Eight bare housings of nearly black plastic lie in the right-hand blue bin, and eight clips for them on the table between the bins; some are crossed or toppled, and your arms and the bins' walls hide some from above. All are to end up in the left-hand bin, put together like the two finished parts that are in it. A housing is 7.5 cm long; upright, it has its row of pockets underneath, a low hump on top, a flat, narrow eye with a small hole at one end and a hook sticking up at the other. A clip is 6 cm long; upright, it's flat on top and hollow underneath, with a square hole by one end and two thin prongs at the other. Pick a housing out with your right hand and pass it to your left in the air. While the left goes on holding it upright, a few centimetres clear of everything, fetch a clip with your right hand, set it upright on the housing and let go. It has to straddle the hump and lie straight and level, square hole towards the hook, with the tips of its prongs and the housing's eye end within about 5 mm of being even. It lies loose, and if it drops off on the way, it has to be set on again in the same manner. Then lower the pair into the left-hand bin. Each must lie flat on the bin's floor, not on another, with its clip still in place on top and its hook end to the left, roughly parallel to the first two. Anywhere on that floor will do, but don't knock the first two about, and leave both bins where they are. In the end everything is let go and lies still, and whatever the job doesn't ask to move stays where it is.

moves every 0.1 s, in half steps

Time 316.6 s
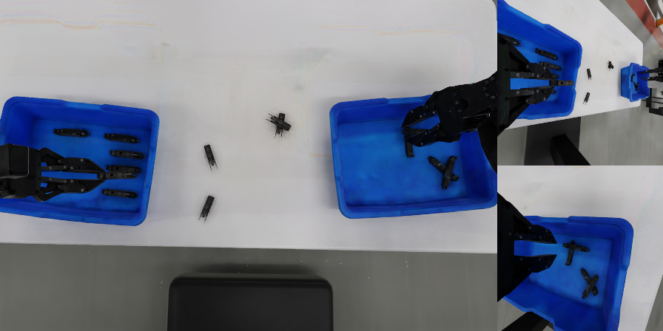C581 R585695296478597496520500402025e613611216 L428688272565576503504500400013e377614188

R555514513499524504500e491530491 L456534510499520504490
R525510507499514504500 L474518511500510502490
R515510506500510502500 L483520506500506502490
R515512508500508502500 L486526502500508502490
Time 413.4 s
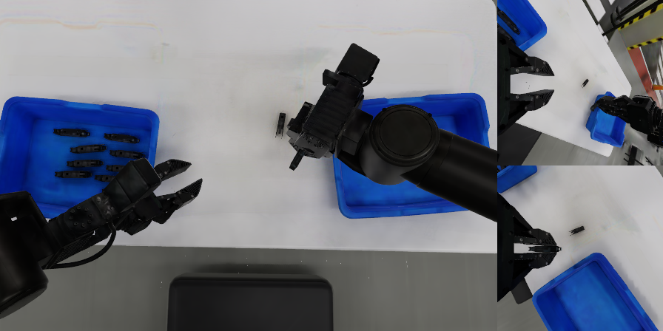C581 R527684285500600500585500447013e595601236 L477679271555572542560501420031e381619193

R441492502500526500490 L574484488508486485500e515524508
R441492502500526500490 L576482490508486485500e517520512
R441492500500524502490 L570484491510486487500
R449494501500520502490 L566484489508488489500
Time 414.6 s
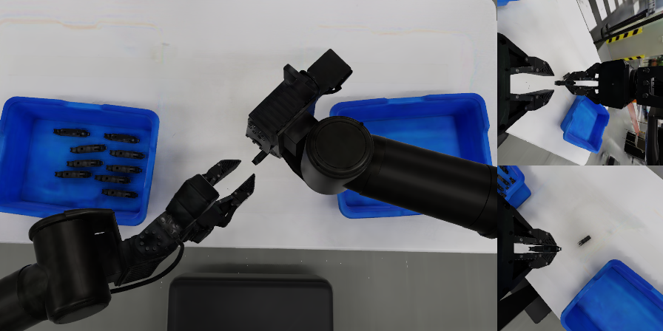C581 R512683286500600500571500429013e583605241 L499679273556561556570500429031e391632198

L509510509
L509510507
L505506505
L502502502
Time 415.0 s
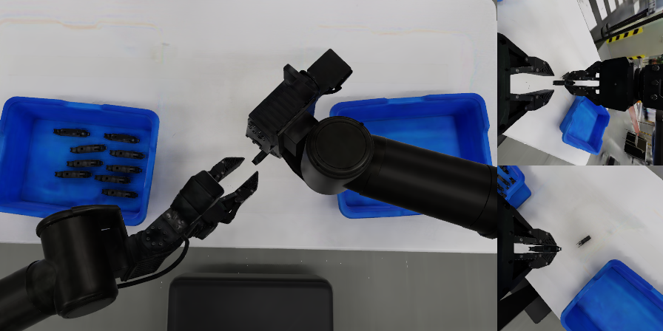C581 R512683286500600500571500429013e583605241 L500680275556561555570500429031e393633199

hold
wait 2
L507508507
L516516514
L516518514
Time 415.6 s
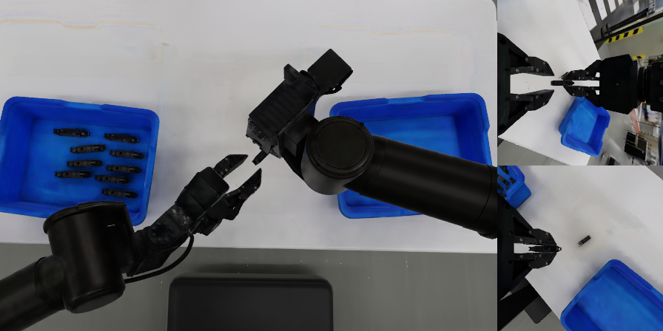C581 R512683286500600500571500429013e583605241 L502682277556561556570500429031e395635200

L513516512
L509510509
L507506505
L503502504
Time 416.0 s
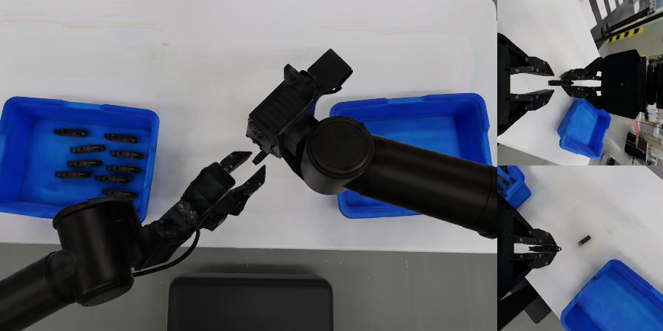C581 R512683286500600500571500429013e583605241 L504684278556561556570500429031e397636201

hold
L500500500500500500469
L500500500500500500469
L500500500500500500478
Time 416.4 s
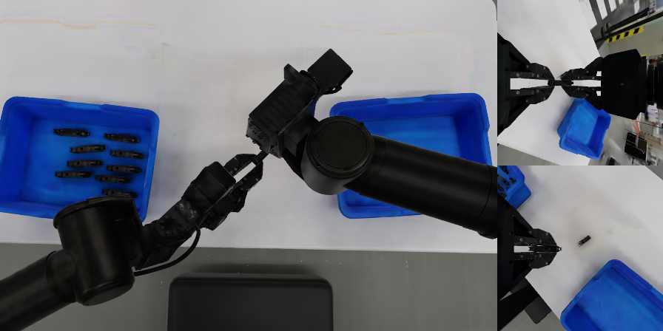C581 R512683286500600500571500429013e583605241 L504684278556561555570500429013e397636201

L500500500500500500487
L500500500500500500487
L500500500500500500487
R500500500500500500518
R500500500500500500518
R500500500500500500515
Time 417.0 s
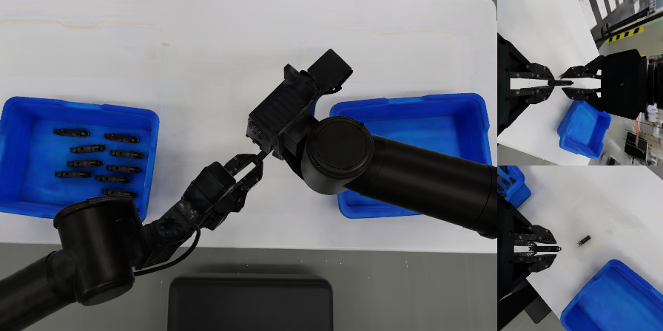C581 R512683286500600500571500429026e583605241 L504684278556561555570500429013e397636201

R500500500500500500506
hold
hold
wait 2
R500490500
